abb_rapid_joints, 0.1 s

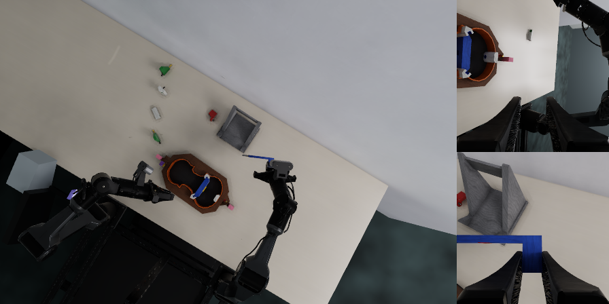R joints 1 117 -97 31 48 -36, 518 -204 164, 48 39 -78, 40 -89 -20, 20. L joints -16 70 -55 -59 59 -4, 234 70 294, 25 -81 -53, 6 -54 84, 29. Camera 399 -84 1314, 7 5 -100, 50 -86 -1
T_ROB_R: MoveAbsJ [0.7,117.2,-97.4,30.6,47.6,-35.8], vmax, fine, tool0;
T_ROB_R: g_MoveTo 19.6;
T_ROB_L: MoveAbsJ [-15.5,69.8,-54.8,-59.1,58.7,-3.5], vmax, fine, tool0;
T_ROB_L: g_MoveTo 28.8;

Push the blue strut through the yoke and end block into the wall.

T_ROB_R: MoveAbsJ [3.0,113.2,-93.1,34.2,48.3,-38.8], vmax, fine, tool0;
T_ROB_R: g_MoveTo 0.0;
T_ROB_L: MoveAbsJ [-15.6,70.5,-55.4,-59.5,58.8,-3.3], vmax, fine, tool0;
T_ROB_L: g_MoveTo 27.7;
